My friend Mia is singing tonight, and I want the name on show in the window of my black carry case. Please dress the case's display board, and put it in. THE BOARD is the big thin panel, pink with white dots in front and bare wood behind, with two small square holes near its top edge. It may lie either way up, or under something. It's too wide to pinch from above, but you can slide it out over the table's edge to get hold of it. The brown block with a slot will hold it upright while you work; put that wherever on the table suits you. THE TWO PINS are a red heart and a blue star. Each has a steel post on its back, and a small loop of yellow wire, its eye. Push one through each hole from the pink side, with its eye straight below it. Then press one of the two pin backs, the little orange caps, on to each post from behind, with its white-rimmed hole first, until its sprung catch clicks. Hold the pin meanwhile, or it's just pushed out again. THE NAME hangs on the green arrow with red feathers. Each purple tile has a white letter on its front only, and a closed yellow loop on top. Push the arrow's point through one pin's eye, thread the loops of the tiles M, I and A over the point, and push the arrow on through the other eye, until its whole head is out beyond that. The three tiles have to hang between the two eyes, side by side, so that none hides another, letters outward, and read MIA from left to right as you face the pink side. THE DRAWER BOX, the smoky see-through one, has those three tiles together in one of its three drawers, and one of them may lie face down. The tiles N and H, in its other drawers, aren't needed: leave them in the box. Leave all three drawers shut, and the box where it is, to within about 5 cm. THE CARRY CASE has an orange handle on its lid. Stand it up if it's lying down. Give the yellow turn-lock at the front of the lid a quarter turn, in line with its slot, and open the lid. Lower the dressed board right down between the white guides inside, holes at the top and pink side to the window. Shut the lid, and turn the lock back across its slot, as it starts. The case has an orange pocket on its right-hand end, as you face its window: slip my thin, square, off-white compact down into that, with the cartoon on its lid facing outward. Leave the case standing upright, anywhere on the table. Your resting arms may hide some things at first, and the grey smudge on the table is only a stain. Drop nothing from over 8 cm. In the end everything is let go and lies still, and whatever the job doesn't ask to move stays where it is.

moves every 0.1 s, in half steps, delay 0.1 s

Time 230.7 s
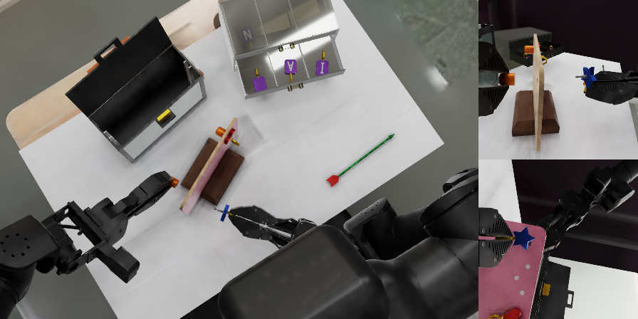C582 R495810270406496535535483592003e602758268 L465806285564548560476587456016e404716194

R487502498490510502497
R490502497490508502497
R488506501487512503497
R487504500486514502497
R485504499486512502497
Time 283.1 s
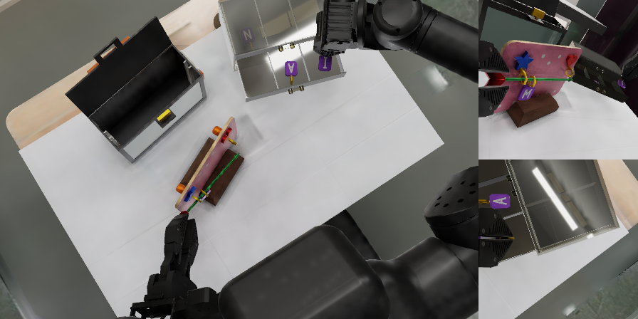C582 R543810354500599510600501495003e612727305 L474810267509545589551574457018e409726171

hold
R487498478512490506497
R472498454524480510497
R471504434526476511497
R470506431528476512497
R473506430528478512497
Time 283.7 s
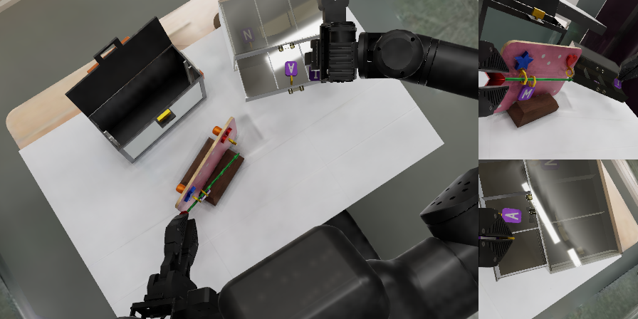C582 R537809347490595528599508508003e618725301 L474810267509545589551574457018e409726171

R471508425526476511497
R473510426526476511497
R472508427525478513497
R473510426523478512497
R470510426526478511497
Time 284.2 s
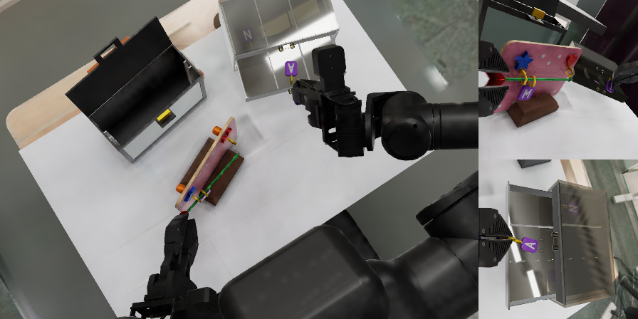C582 R529809333471582549594514531003e625726293 L474810267509545589551574457018e409726171

R468510426526478511497
R469512424523478512497
R471512429523478512497
R473512430526478511497e505536442
R474512433526480511497e501538440
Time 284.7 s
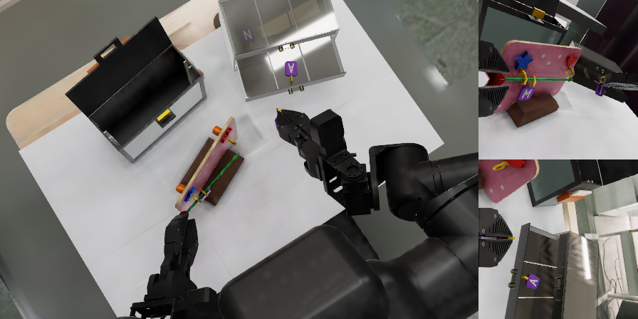C582 R519808317451562561583513554003e626733283 L474810267509545589551574457018e409726171

R476514432526480511497
R475512438524482510497
R480512447519484507497
R482508460514488507497
R493506478509494505497
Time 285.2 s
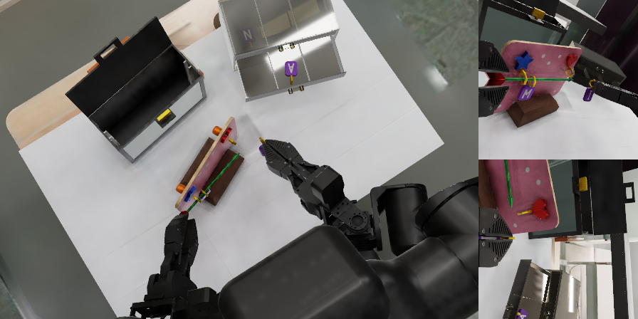C582 R512809303435543563572507569003e625740271 L474810267509545589551574457018e409726171

R495508479508494502497
R490504479510492503497
R490504479507494504497
R492502485505496503497
R493502487505496503497
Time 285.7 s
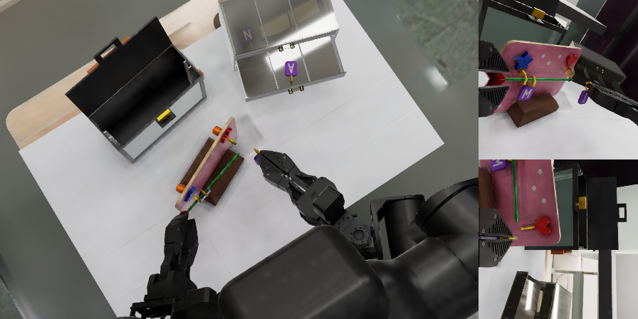C582 R510810298430535562567503574003e623743268 L474810267509545589551574457018e409726171

R493502487507496504497
R493502487507496504497
R493502487505496503497
R495502493
hold
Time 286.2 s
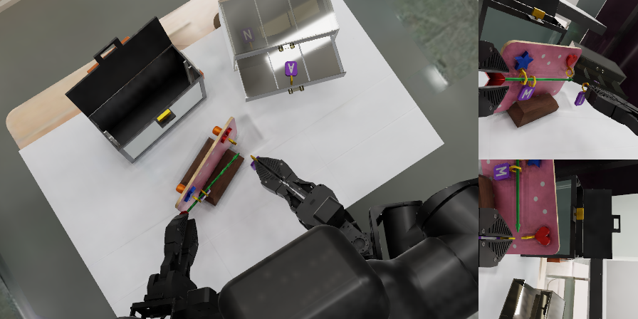C582 R508810295427530561565501576003e622745266 L474810267509545589551574457018e409726171

hold
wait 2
R489502508499500497497
R482504513497500496497
R481498515497500496497
R484498514
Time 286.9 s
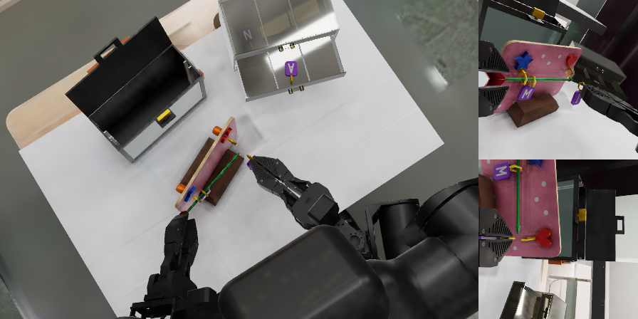C582 R506811296427533561564501577003e621746267 L474810267509545589551574457018e409726171

R487498513
R489502512499500497497
R490502511
R487498509
R487500509
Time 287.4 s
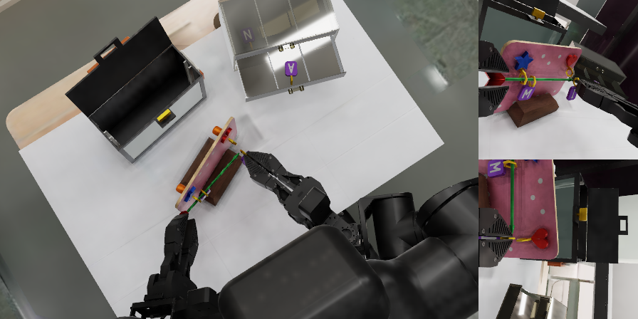C582 R503811298428534560564500577003e620746268 L474810267509545589551574457018e409726171

R493500505
R498502504
hold
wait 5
R499500502498502499497
R496500500
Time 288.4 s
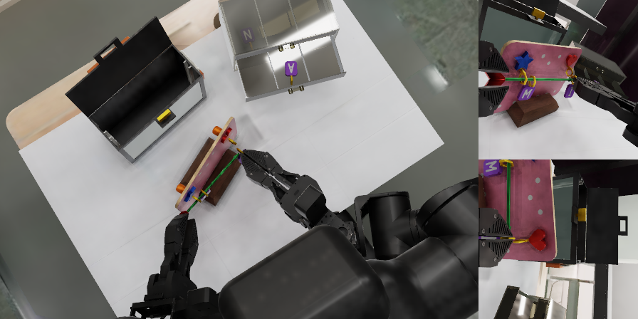C582 R502812299428535560564500577003e619747268 L474810267509545589551574457018e409726171

R491496495
R491496491
R490498488
R490498488
R490498488
